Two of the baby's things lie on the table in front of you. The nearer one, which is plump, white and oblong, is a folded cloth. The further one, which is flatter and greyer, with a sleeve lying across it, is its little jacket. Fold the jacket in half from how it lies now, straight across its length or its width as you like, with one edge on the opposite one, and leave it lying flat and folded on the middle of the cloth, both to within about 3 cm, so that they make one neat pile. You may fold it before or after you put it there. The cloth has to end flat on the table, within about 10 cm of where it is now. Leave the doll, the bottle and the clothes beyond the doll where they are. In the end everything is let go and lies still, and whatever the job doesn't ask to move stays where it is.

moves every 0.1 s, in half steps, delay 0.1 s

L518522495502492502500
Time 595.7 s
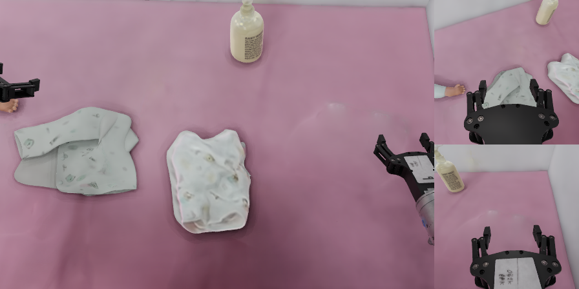C559 R578680358495529596600501505070e576672216 L418649369539560570589496454070e395634247

L537546493504484504500
L553556488504486502500
L551556486504486502500
L549556488504484502500
L551554488504486502500e540552475
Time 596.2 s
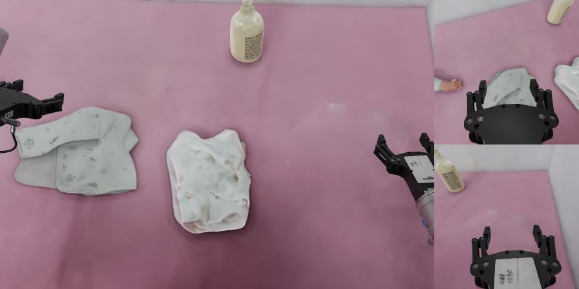C559 R578680358495529596600501505070e576672216 L426661367524558577595503468070e404648242

L551552488504486502500e542546475
L551556488504486504500
L553554488504486502500
L551554488504486500500
L553556488504484500500
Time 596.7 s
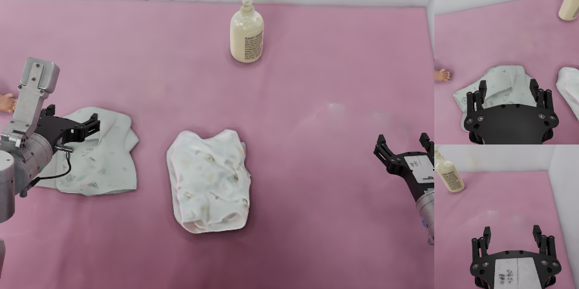C559 R578680358495529596600501505070e576672216 L436672365511556582598507482070e415659237

L551554486504486502500
L555554486504486502500e552528478
L549554488504484502500
L549554488502488502500
L533536492500494500500
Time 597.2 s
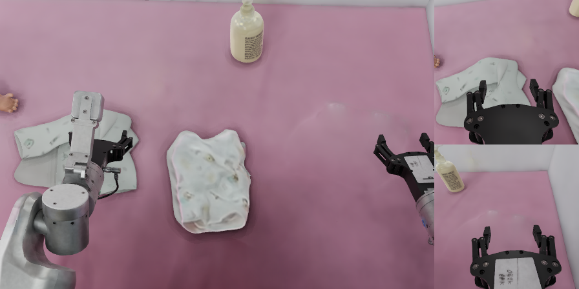C559 R578680358495529596600501505070e576672216 L446685363496552586599512497070e429667232

L527528494500494500500
L518526495502490502500
L527530492500494500500
L521524493500496500500
L514520497502496500500
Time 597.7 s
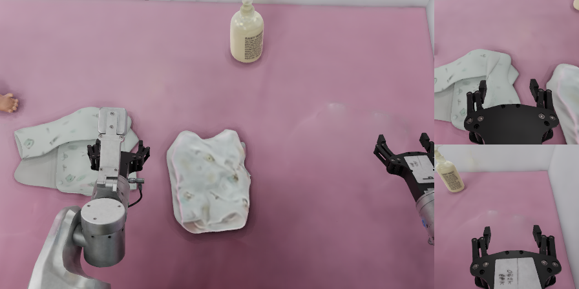C559 R578680358495529596600501505070e576672216 L452691362490550586599513504070e437670230

L514518497500496500500
L512516495500496502500
L512514497500496502500
L512516497500496500500
L510512499
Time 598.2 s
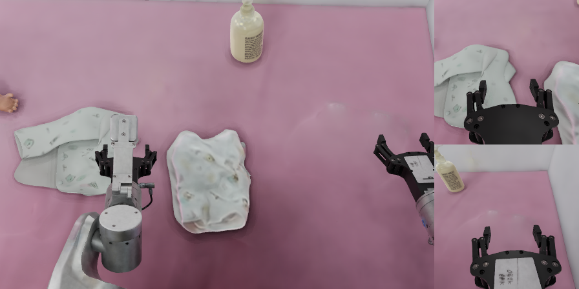C559 R578680358495529596600501505070e576672216 L454695361486549586599514508070e440671229

L506508498
L502504498
hold
hold
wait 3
L497520516500498500487
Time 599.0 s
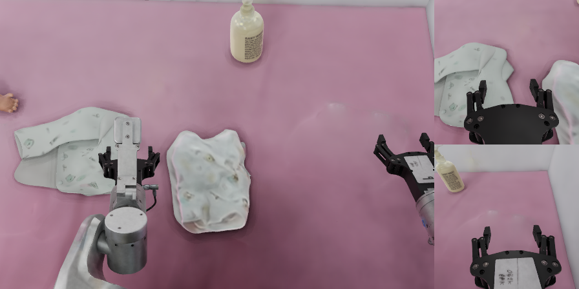C559 R578680358495529596600501505070e576672216 L455696361486549586599514508070e441671229

L494534528500498500487
L494532528500500500491
L496524524500500500490
L497522520500500500492
L499518516500500500495
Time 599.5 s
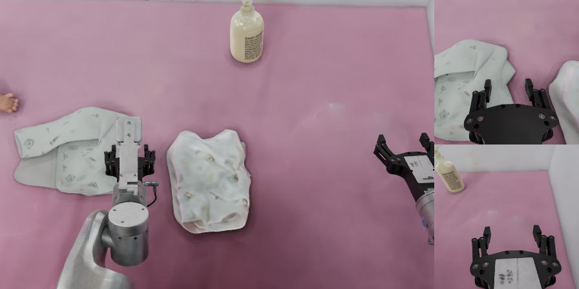C559 R578680358495529596600501505070e576672216 L454704366485549586599514510051e442670233

L499516512
L499508510
L500508506
L500508506
L502512506
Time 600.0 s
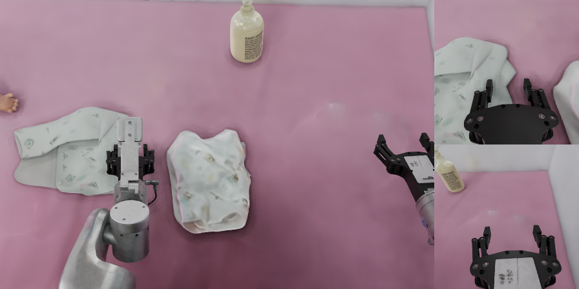C559 R578680358495529596600501505070e576672216 L453707368484549586599514510051e442670235

L502512506
L502512502e489496507
L502510500498500500460e490498505
L500508498498500502460
L502506498498502500463
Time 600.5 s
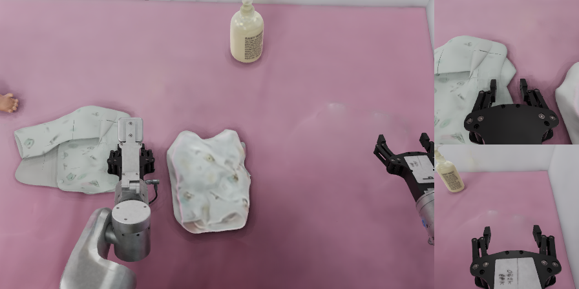C559 R578680358495529596600501505070e576672216 L454708369484549586598514510020e442670236

L500504498498502500481
L498504500500500500492
L498502500500500500492
L498502500500500500492
hold
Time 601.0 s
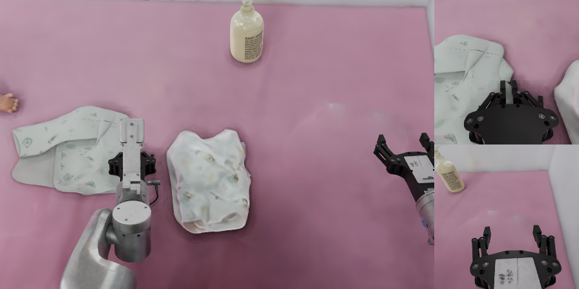C559 R578680358495529596600501505070e576672216 L454709369485549586599514510009e442670236

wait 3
L506460496
L515420493
L533396488502504494492
L547400481503506490492
L558406474503508488492
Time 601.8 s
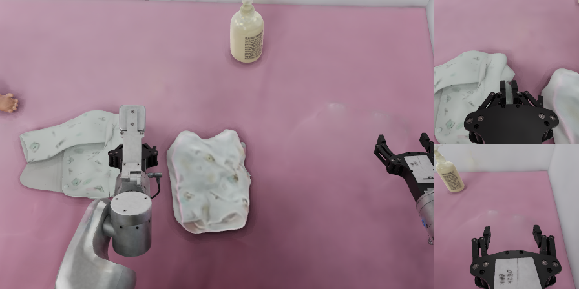C559 R578680358495529596600501505070e576672216 L458695366487551585599513508009e442670235

L564408471503510484492
L539442483505506490492
L512476497e496500500
hold
L500494502
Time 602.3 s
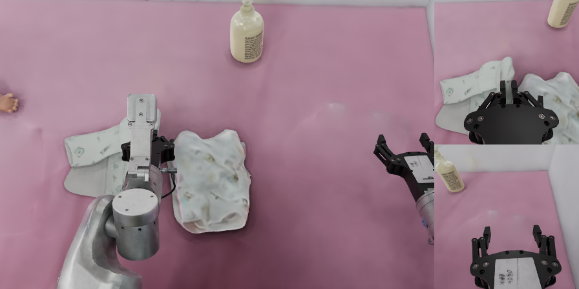C559 R578680358495529596600501505070e576672216 L467682362495550586600505503009e444671234

L502494504
L500494504
L500496502
hold
hold
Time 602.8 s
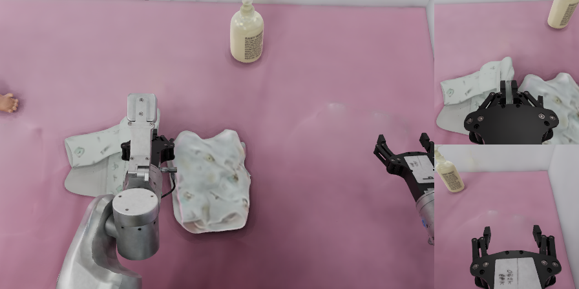C559 R578680358495529596600501505070e576672216 L467682362495550587600505503009e444671234

L523486484500502498492
L547476467500502494492
L561474458499504492492
L563478461499504492492
L565476465501502492492e515502491
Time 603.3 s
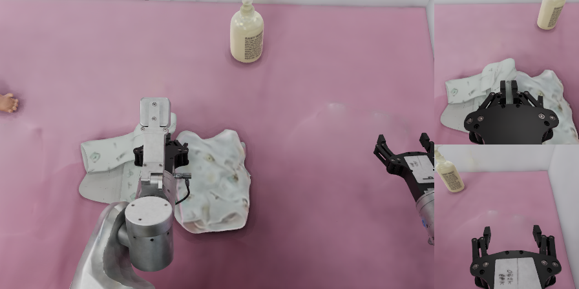C559 R578680358495529596600501505070e576672216 L475677356497550587600502502009e448671231

L567480465498504494492e510502495
L570482475500504496492
L574484481500502494492
L577488484501502492492
L577494494500502494492e516496523
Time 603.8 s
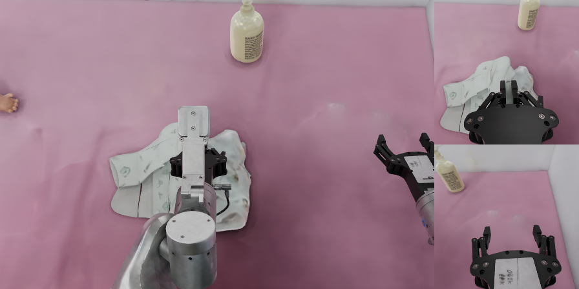C559 R578680358495529596600501505070e576672216 L492673350501550587600497501009e455672231

L578500498498502494492e509494535
L576498504
L572498501500502496492
L562498501
L548500500500502496492e502494530
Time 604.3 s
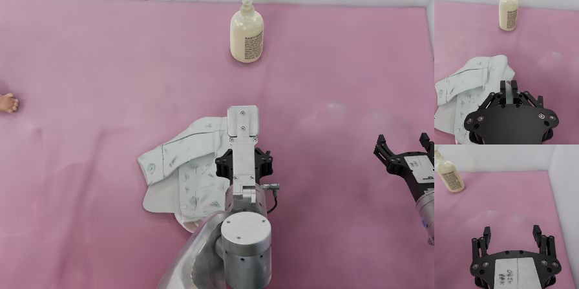C559 R578680358495529596600501505070e576672216 L511672349504550587600493500009e461670236

L540498501e489494535
L522498504
L520500501
L520502499
L522500498e494494524
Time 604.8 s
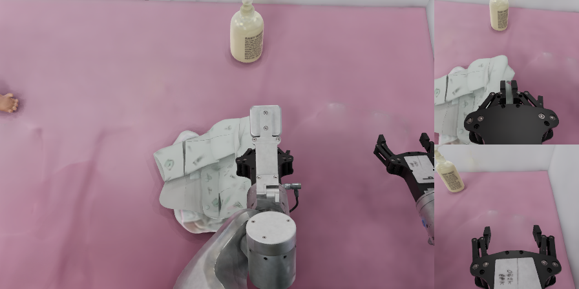C559 R578680358495529596600501505070e576672216 L518672349505549587600492499009e462669241

L518500499e490494527
L514498503
L514502501
L516502499
L510500499
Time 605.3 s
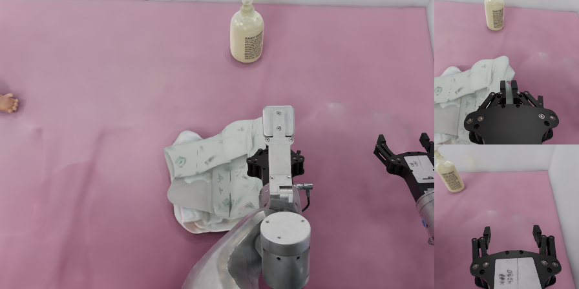C559 R578680358495529596600501505070e576672216 L521672349505549587600491499009e462668244

L504500498e493498512
L502500500e491498511
hold
hold
hold
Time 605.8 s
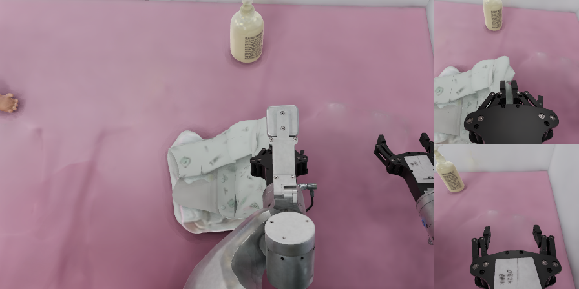C559 R578680358495529596600501505070e576672216 L522672349505549587600491499009e462668246

hold
L518500499
L538498499
L502490500500500494492
L454486501501498488492
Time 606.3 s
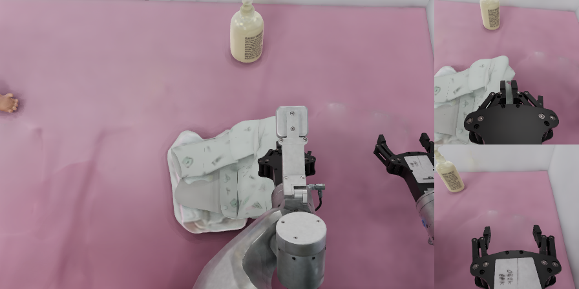C559 R578680358495529596600501505070e576672216 L526672349505550587600491499009e463667246

L440490504501496490493
L442494502499498490493e448506494
L434494499499498488493e438504491
L438494503503496492493
L442504500501496486493
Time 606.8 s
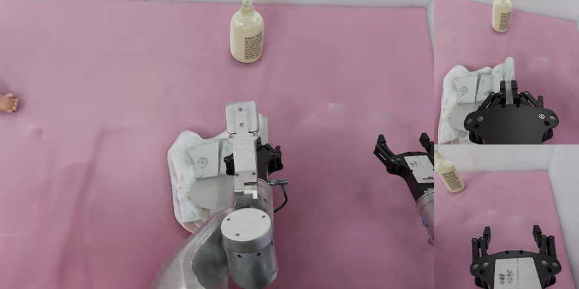C559 R578680358495529596600501505070e576672216 L511670350508549587598481501009e452669243

L436514497499496480493
L432516499501494482493
L434522497501492480493
L434528495500492478493
L436530495499494480493
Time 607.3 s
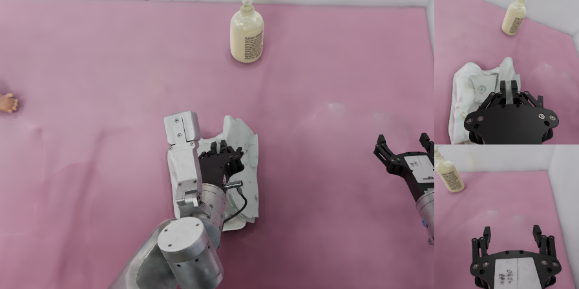C559 R578680358495529596600501505070e576672216 L497673350514546588593463505009e441670234

L442536496501494482493
L442546494501494484493
L448550492499494486493
L458548493499496490493
L470544494498498494493
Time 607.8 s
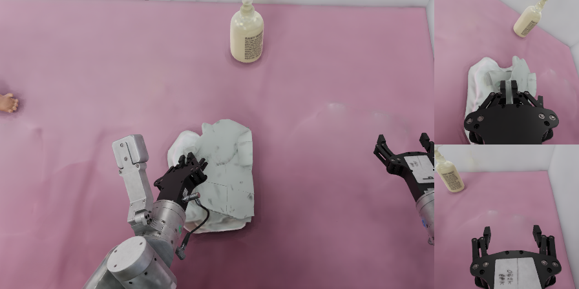C559 R578680358495529596600501505070e576672216 L483683349517542589585448508009e432669223

L476538496498496496493
L482530497498498496493
L488520497500498496493
L490518497
L494518498
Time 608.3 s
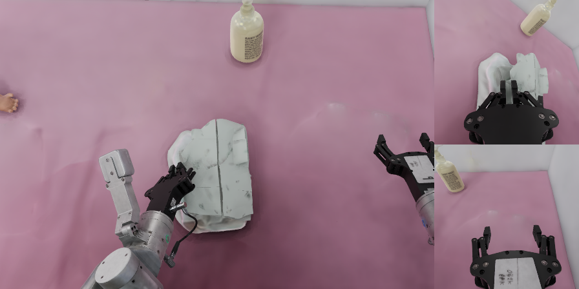C559 R578680358495529596600501505070e576672216 L480689348517541589583445509009e430668219

L494518500
L494516500
L492516499
L494514498
L494510498
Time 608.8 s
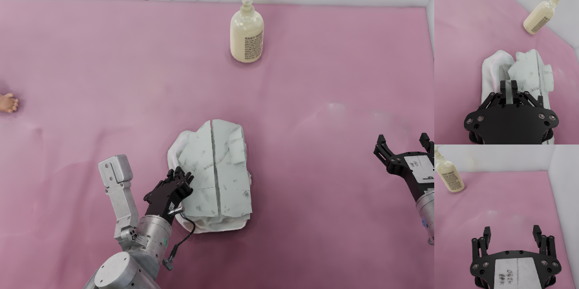C559 R578680358495529596600501505070e576672216 L479693348517541589583445509009e430668219

L496504500
hold
hold
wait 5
L500500500500500500524
L500500500500500500524
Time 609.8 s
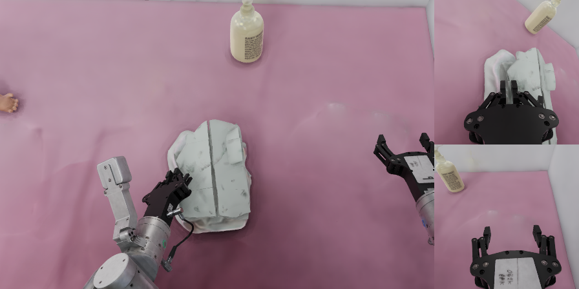C559 R578680358495529596600501505070e576672216 L478694348517541589583445510013e429668218

L500500500500500500519
hold
hold
hold
hold
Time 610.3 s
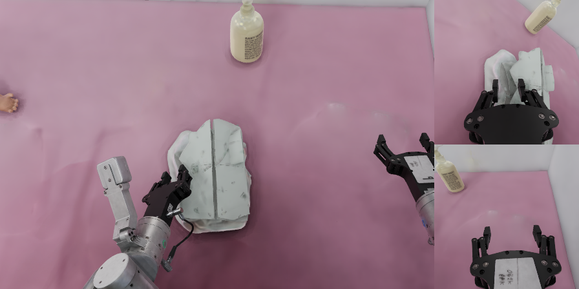C559 R578680358495529596600501505070e576672216 L478694348517541589583445510032e429668218

L492462499500500500520
L482426497500500500520
L476400500502500500532
L474402500502500500522
L484436501504500500513
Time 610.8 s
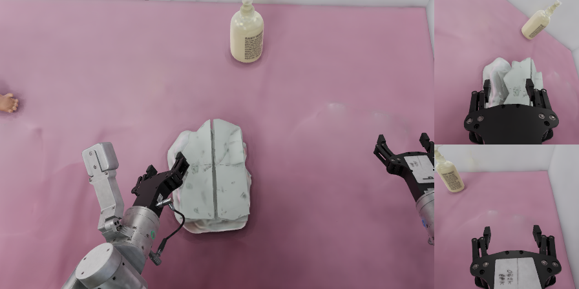C559 R578680358495529596600501505070e576672216 L474681347517543589583445511062e427667219

L496474502
hold
hold
hold
hold
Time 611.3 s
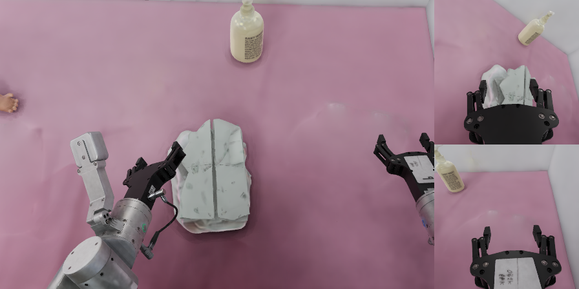C559 R578680358495529596600501505070e576672216 L473675347517542589583446510069e426667220

hold
hold
hold
hold
hold
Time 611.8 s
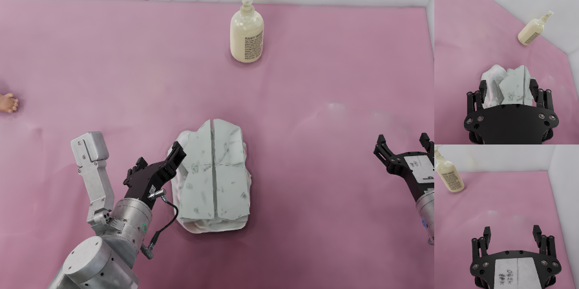C559 R578680358495529596600501505070e576672216 L473675347517542589583446510069e426667220

hold
hold
hold
hold
hold
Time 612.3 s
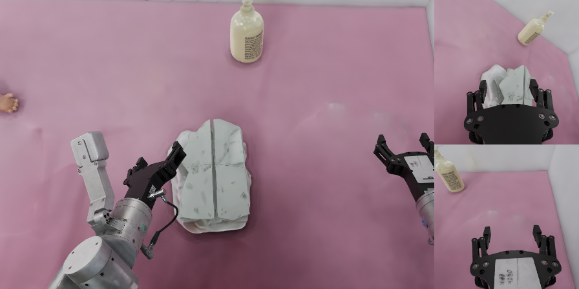C559 R578680358495529596600501505070e576672216 L473675347517542589583446510069e426667220

done
